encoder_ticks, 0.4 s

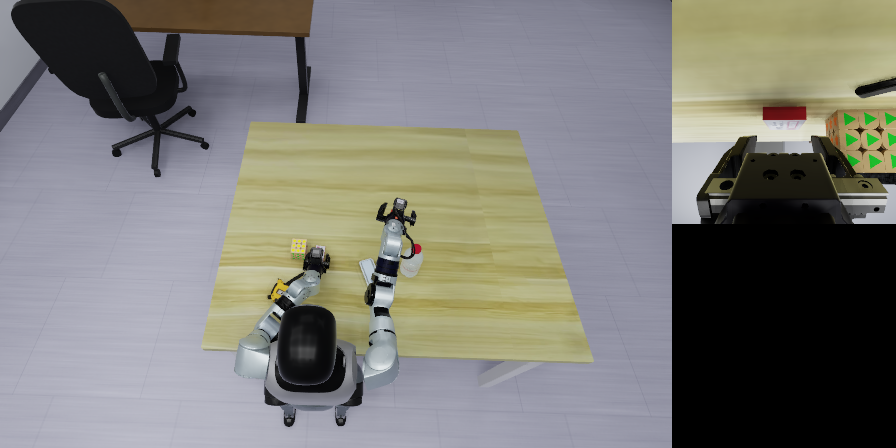R joints -73 -10 -26 36 -7 60 -11, 499 -210 208, 87 -24 -44, 27 96 0, 80. L joints -34 4 -32 16 -40 34 40, 410 39 28, 86 -4 -50, 6 100 1, 51. Camera -177 -43 1160, 53 2 -84, 7 -100 2
1216,1934,1748,2460,1964,2735,1919,80,1665,2088,1688,2226,1592,2439,2505,51

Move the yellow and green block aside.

1216,1934,1748,2460,1964,2735,1919,80,1669,2141,1769,2023,1490,2620,2604,80
